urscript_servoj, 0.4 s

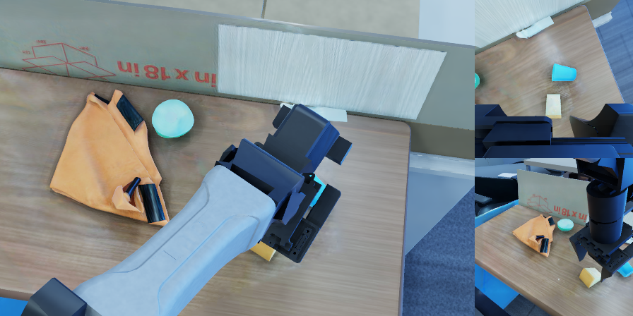R joints -27 93 65 -45 -1 -3, 275 -138 55, 27 -12 -96, -40 -92 0, 71. Camera 43 -140 823, 40 7 -91, 17 -99 0
servoj([-0.4629, 1.6198, 1.1375, -0.7886, -0.0112, -0.0498])
rq_move(11)

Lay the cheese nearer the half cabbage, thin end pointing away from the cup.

servoj([-0.4610, 1.7044, 1.0877, -0.6896, -0.0067, -0.0396])
rq_move(9)
